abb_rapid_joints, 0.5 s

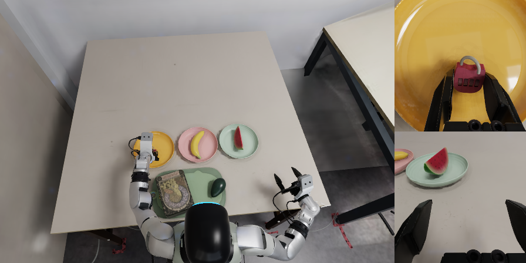R joints 10 -47 -32 25 39 3 61, 272 -360 108, 93 32 -17, 32 -95 -3, 82. L joints -53 39 -20 41 -36 59 -11, 423 218 29, 59 -10 -80, -16 -99 1, 31. Camera -84 40 1076, 51 -3 -86, -4 -100 1
T_ROB_R: MoveAbsJ [9.8,-46.6,-31.8,24.7,39.3,3.4,61.0], vmax, fine, tool0;
T_ROB_R: g_MoveTo 81.6;
T_ROB_L: MoveAbsJ [-52.6,38.5,-20.2,40.8,-35.7,59.1,-11.2], vmax, fine, tool0;
T_ROB_L: g_MoveTo 31.0;

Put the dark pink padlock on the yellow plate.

T_ROB_R: MoveAbsJ [9.6,-46.9,-32.9,24.5,39.4,1.4,61.2], vmax, fine, tool0;
T_ROB_R: g_MoveTo 81.8;
T_ROB_L: MoveAbsJ [-53.8,36.1,-22.7,47.2,-33.0,52.8,-13.7], vmax, fine, tool0;
T_ROB_L: g_MoveTo 0.0;
